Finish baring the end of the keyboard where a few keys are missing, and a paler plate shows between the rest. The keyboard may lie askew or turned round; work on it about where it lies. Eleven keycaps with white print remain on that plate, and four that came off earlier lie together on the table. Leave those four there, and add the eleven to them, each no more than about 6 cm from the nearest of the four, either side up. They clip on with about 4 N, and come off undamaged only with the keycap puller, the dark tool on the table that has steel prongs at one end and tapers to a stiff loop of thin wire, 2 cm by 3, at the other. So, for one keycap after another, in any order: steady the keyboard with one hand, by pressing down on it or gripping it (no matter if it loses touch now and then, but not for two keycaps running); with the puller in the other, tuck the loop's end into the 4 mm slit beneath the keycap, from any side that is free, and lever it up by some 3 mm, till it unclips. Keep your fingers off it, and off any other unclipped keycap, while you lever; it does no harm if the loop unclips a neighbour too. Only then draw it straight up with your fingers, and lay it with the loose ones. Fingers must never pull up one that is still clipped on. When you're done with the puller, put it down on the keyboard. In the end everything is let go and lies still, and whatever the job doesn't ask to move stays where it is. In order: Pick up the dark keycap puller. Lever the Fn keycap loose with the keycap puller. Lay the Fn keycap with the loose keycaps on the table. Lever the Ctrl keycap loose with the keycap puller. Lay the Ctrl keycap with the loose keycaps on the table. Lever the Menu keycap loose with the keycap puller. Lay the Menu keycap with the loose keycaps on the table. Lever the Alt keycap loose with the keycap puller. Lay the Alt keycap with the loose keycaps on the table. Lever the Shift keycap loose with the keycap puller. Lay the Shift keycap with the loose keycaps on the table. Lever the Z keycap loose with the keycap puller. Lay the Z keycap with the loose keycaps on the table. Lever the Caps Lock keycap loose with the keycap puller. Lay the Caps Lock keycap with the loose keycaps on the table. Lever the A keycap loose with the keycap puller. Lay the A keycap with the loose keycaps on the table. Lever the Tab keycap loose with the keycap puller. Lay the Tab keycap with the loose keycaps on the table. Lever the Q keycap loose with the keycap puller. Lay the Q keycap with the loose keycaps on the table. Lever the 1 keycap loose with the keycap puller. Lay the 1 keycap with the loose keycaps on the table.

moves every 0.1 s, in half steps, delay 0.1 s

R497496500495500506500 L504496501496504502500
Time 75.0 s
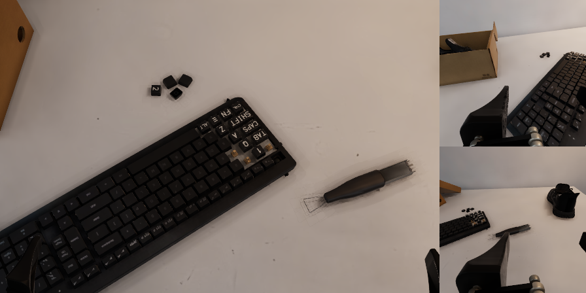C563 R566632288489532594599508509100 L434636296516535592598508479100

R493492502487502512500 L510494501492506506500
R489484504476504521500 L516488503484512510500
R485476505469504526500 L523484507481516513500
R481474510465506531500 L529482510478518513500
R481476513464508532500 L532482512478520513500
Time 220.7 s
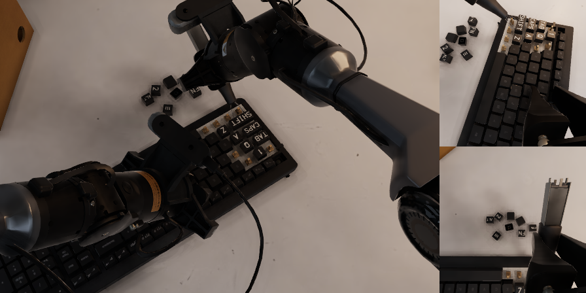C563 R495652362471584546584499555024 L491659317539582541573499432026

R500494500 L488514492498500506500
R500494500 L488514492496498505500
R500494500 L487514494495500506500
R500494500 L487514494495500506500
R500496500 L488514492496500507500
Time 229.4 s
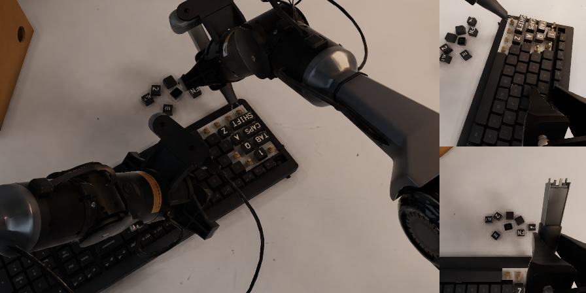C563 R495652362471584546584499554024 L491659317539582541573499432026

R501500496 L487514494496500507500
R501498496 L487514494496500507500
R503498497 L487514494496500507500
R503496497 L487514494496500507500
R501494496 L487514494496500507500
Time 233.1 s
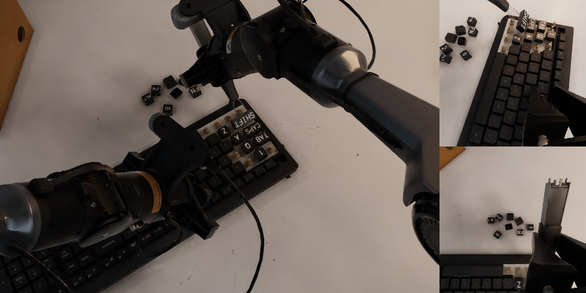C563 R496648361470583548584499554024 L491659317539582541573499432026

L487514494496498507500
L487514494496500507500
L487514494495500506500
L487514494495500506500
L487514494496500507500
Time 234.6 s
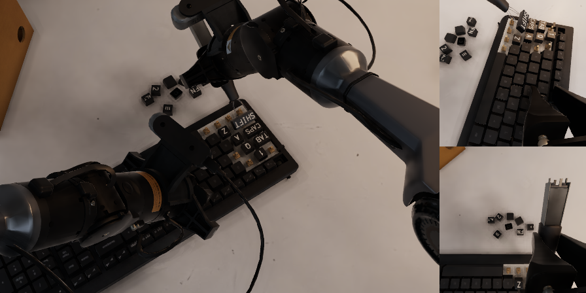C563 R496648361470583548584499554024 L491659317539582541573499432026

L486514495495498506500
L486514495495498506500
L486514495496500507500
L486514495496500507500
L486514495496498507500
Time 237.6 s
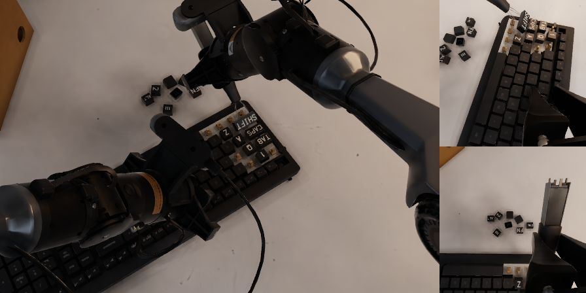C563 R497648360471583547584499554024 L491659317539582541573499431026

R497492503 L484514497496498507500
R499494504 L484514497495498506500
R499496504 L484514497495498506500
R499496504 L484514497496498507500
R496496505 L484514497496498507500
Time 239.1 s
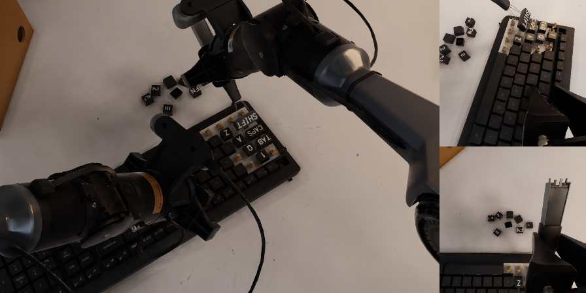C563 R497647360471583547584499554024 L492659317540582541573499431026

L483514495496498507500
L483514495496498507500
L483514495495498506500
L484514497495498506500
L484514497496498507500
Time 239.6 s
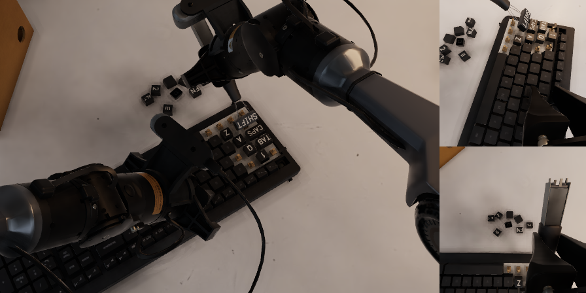C563 R497647360471583547584499554024 L492659317540582541573499431026

L483514495496498507500
L484514497496498507500
L484514497496498507500
L484514497495498506500
L486514495495498506500
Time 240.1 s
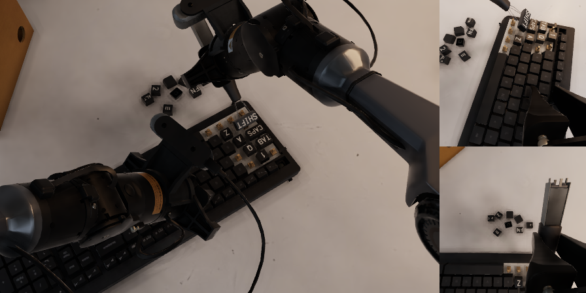C563 R497648360471583547584499554024 L491659317540582541573499431026

R499498502502502501490 L486514495496498507500
R500496503 L486514495496498507500
R500492503 L486514495496498507500
R500490503 L484514497496498507500
R502490501 L484514497495498506500
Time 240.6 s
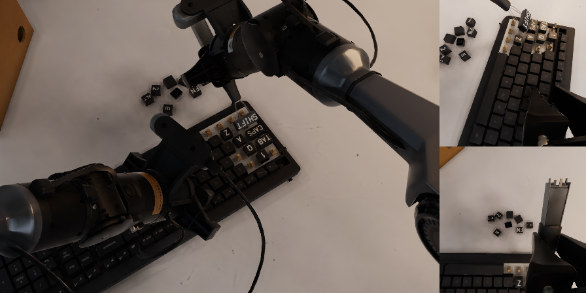C563 R497648360471583547585499553024 L491659317540582541573499431026

R500492503 L484514497495498506500
R500492503 L486514495496500507500
R499492502 L486514495496500507500
R499490502 L486514495496498507500
R500492503 L486514495496498507500
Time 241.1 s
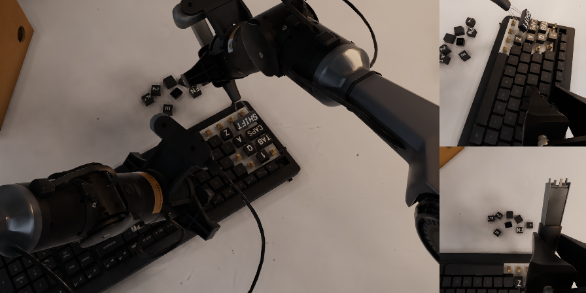C563 R497648360471583547585500553024 L491659317540582541573499431026

R502492501 L486514495496498507500
R502494501 L483514495496498507500
R500494500 L484514497495498506500
R500494500 L484514497495498506500
R500494500 L486514495496500507500
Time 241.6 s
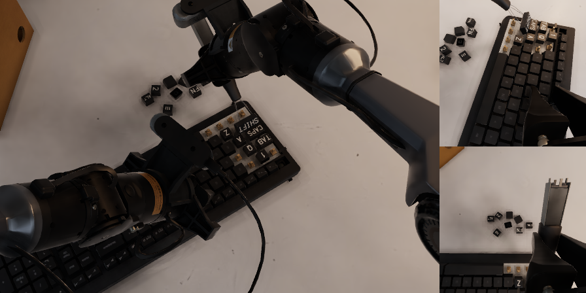C563 R497647360471583547585499553024 L491659317540582541573499431026

R500496500 L486514495496498507500
L484514494496498507500
L486514495495498506500
L484514494495498506500
L484514494496500507500
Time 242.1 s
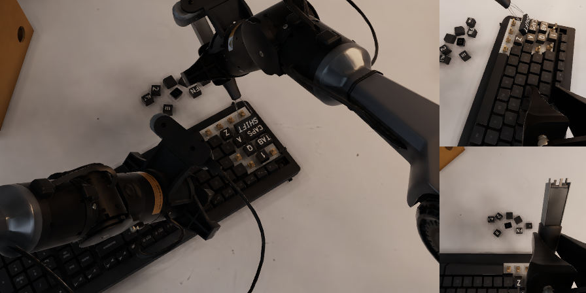C563 R497647360471583547585499553024 L491659317540582541573499432026

L486514495496498507500
L486514495496498507500
L484514494496498507500
L484514494496498507500
L486514495496498507500
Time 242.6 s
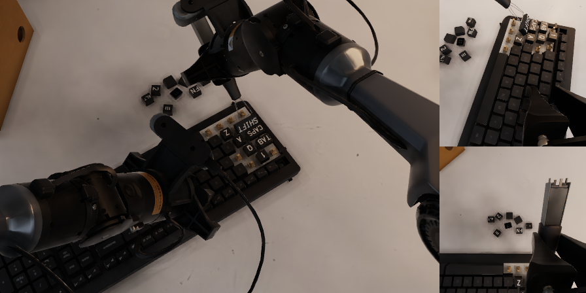C563 R497647360471583547585499553024 L491659317540582541573499432026

L486514495495498506500
L484514494495498506500
L484514494496500507500
L486514495496500507500
L484514494496500507500
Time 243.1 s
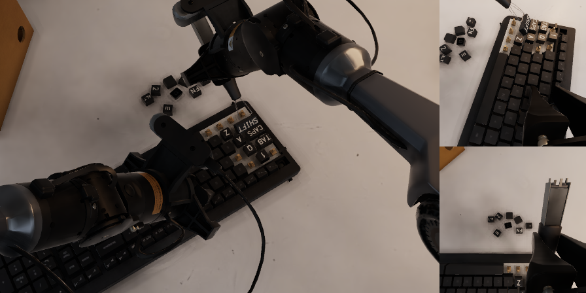C563 R497647360471583547585499553024 L491659317540582541573499432026

L484514494496500507500
R497490503502502501490 L486514495496500507500
R496480505503502503490 L486514495496500507500
R502476515 L490504494496500507500
R510472525503504503490 L495496493496502507500
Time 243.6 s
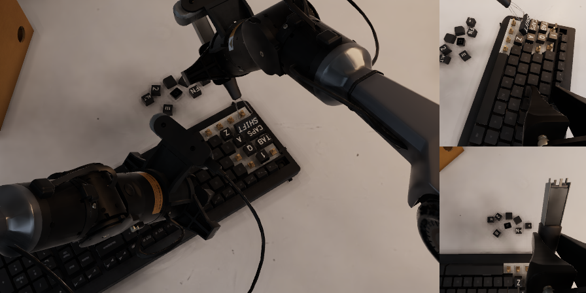C563 R497646361471583548585499552024 L491659317540582541573499432026

R535476536503510503490 L498488496496502507500
R562488544500516500490 L500480500498502506500
R569496542497516500490 L502476501
R575496542497516500490 L506472505502510507519
R576500541497516500490 L509468511504520511519
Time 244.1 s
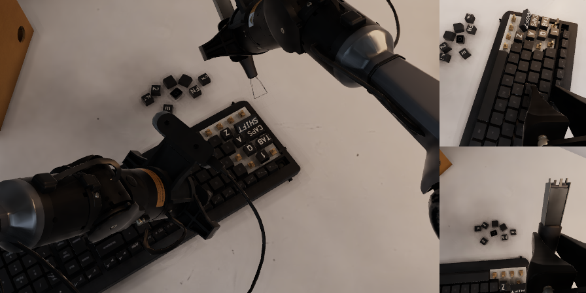C563 R505642368474581552589499546024 L491659317536585538572501431031

R569502537497516500490 L512464513505524512510
R573504535497516500490 L518464519506528511500
R576506535497516500490 L522464527509528511500
R571510531496516502490 L523462531512526508500
R547510520496510502490 L528460535513530509500
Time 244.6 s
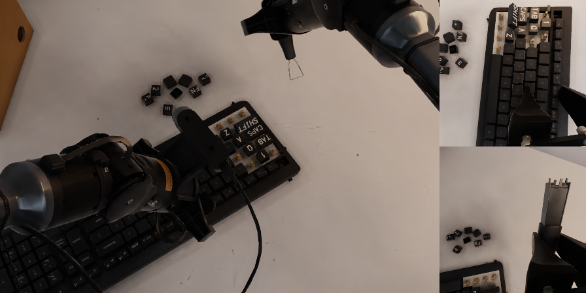C563 R520641375480581555593498536024 L490659316529591530558509419045

R520512510496504502490 L529460539512534511500
R503512503 L533460545512540513500
R499512502 L533458545514540515500
R499510502 L533458545514540515500
R500510500 L533458545514540515500
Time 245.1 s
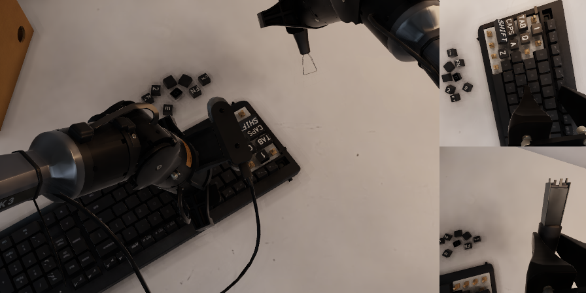C563 R524641377482581556594499533024 L493658320522595524533516407045

R500510500 L533458545515542516500
R503506500 L534460543515544516500
L535460542517544515500
L535460542515544513500
L535460542514544515500
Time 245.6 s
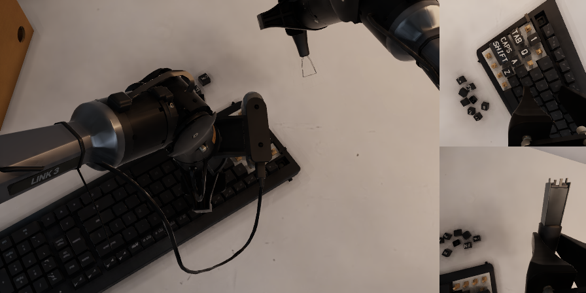C563 R524642377481582554594500533024 L496658325512597521502521402045

L535460542515544516500
L535460542515544516500
L535460542515544516500
L535460542514544515500
L535460539514544515500
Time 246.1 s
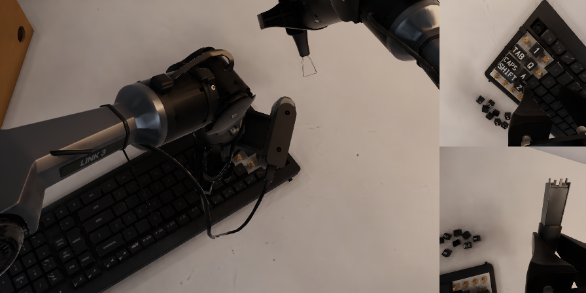C563 R524642377481582554594500533024 L499658330502598521470521407045

L534462538514544515500
L535462539514544515500
L534464540514544515500
L534464540512544516500
L529462531512532508500
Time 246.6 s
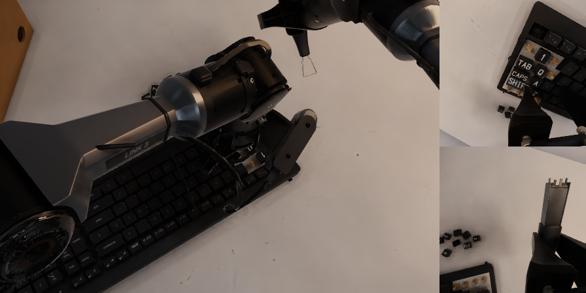C563 R524642377481582554594500533024 L502659335492597524441514421045

L529462528512528505500
L529464528512528505500
L530466529512528505500
L529470528512530508500
L527472527512530508500
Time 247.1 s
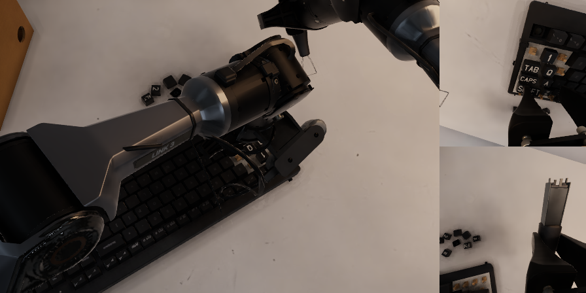C563 R524642377481582554594500533024 L504659339486595528425508434045

L524474527510530506500
L523470523510522501500
L521470519508514497500
L521470513507506492500
L521470513508504491500
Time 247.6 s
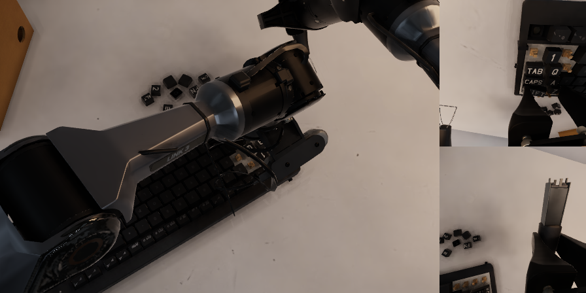C563 R524642377481582554594500533024 L505659340482593531416502445045

L521470513508504491500
L521470513506504490500
L519472512506504490500
L515476510507502492500
L510482506505500494500
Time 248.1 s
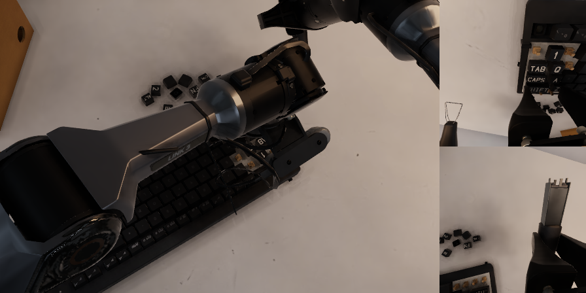C563 R524642377481582554594500533024 L506658341483593532416504446045

L507482504504500495500
L503486503
L502492501
hold
hold
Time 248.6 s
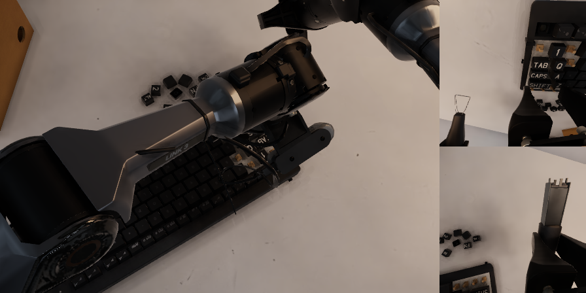C563 R524642377481582554594500533024 L507656342486593534416506447045

hold
L497494495498488490495
L492488488497476482495
L490490481497466473495
L487498478495462472495
L487504478494460471495
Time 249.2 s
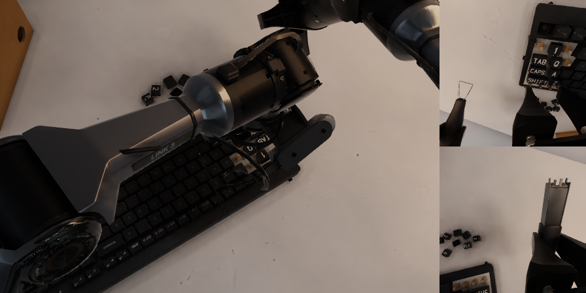C563 R524642377481582554594500533024 L507653340491594534422514439039

L484506478494458471495
L484506478494458471495
L486506477494458471495
L487506478494458471495
L487506478493458472500
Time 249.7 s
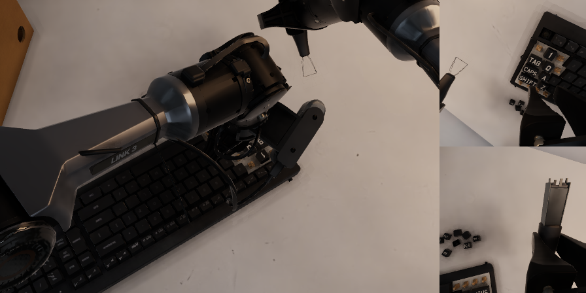C563 R524642377481582554594500533024 L505652337500595532442526423031

L486506477491456471500
L486508477491456471500
L483508477491456471500
L484508478493456472500
L484508478493456472500
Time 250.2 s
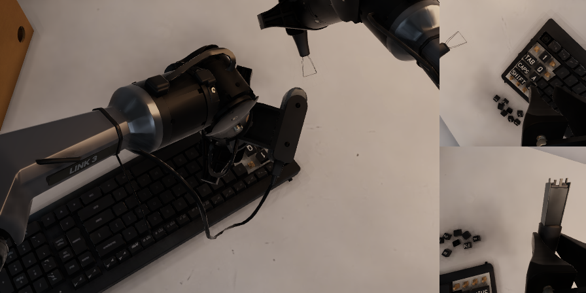C563 R524642377481582554594500533024 L503652332510595531472532409028

L484508478491456471500
L483508477490456472500
L482508478490456472500
L482510478490456472500
L482510478490456472500
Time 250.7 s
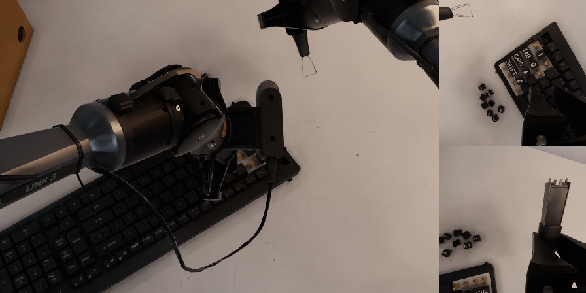C563 R524642377481582554594500533024 L500652328518593531503531405028

R481500491500496500490 L482510478490456472500
R463500481500492500490 L482510478490456472500
R441500467500488500490 L480510480490458472500
R423500454500484500490 L482510481491460474500
R429498459503484500490 L485508487492468479500
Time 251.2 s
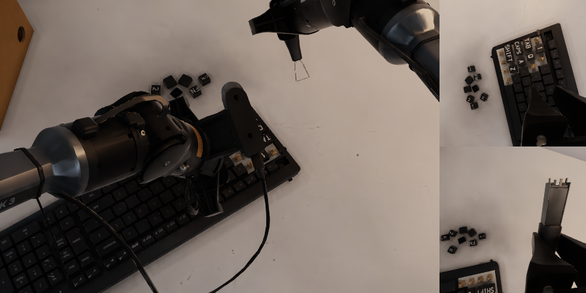C563 R519643374479582553593500536024 L496653324526591533532524409028

R432496459503484500490 L485508487492468479500
R431496458503484500490 L483510485492468479500
R442496463503486500490 L485510484492470482500
R450498464504488498490 L485510487492472482500
R453500466506488500490 L486510488493474483500
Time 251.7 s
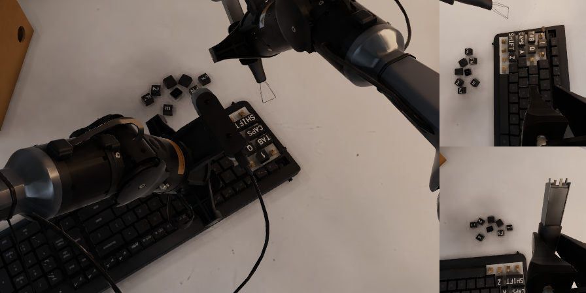C563 R507644366474583550589501546024 L494653321530589535550517415028

R460500470504490501490 L488508489493478486500
R464498474503490500490 L488508492493480486500
R470496479503492500490 L490508494495484490500
R479494487503494500490 L491508495495486493500
R488498492 L490510494494482489500
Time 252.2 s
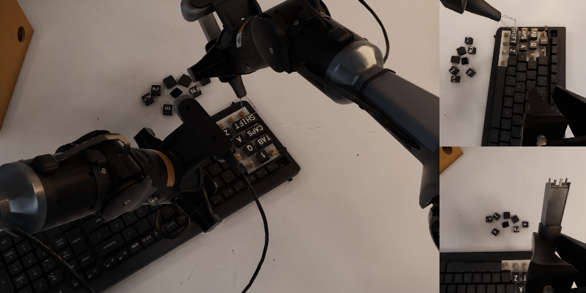C563 R499645360471583548586500552024 L493654318533587537561510422028

R493502496 L488510489493480486500
R497506497 L486512488493478483500
R496508499 L486510488493478486500
R496510499 L490508494495484490500
R496512499501500498490 L493506496497488495500
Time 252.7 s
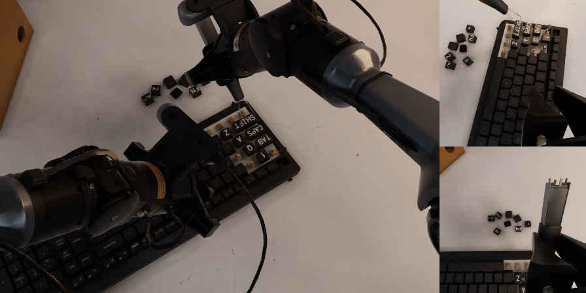C563 R498645359470583548585500552024 L491655316536585538570502429028

R496512499 L494506500497494497500
R496510499 L496506499
R496510499 L496506499
R497510500 L496506499
R497508500 L496506499
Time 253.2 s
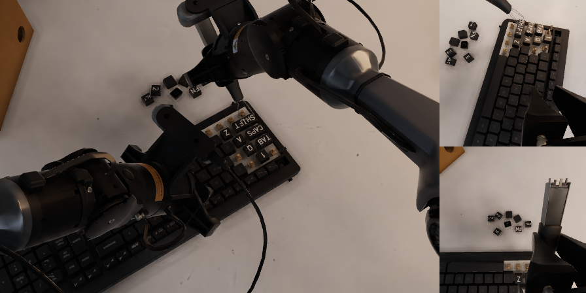C563 R498646359471583548585500552024 L491655316536585539572501431028

R497508500 L496506499
R497506500 L497504500
R498504499
hold
hold
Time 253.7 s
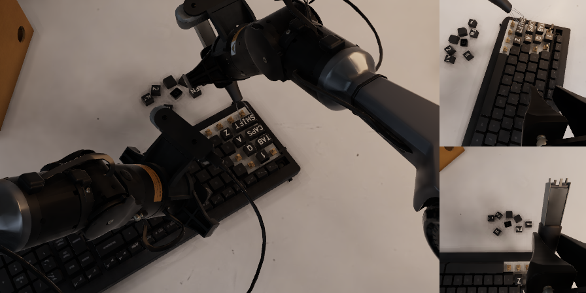C563 R497647359471583548585499552024 L491655316536585538573500431028

hold
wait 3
R500500500502498501490 L502512501
R502502501504498501490 L500522503
L500522503
R500500500 L496524499
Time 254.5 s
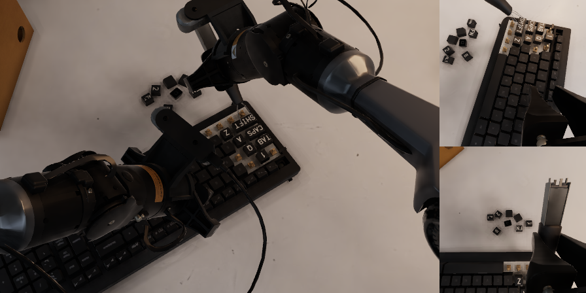C563 R497648359471582549585499552024 L491656316537585538572500431028

R501502498 L495522496
R503504500 L495520496
R503506500 L494520495
R503508500 L494520495
R501510498 L492522493
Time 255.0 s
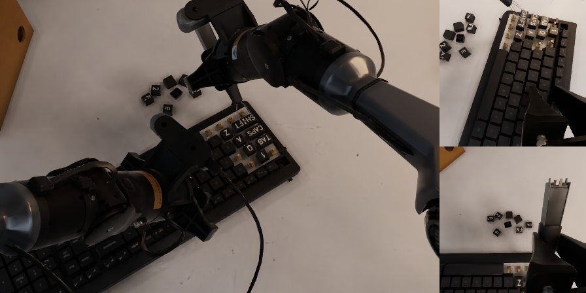C563 R497647359470581550585499553024 L490659316537584539573500431028

R501510498 L491520492
R501512498 L491520492498500506500
R504512498 L489520491496500507500
R504512498 L489520491496500507500
R504514498 L491520489495502506500
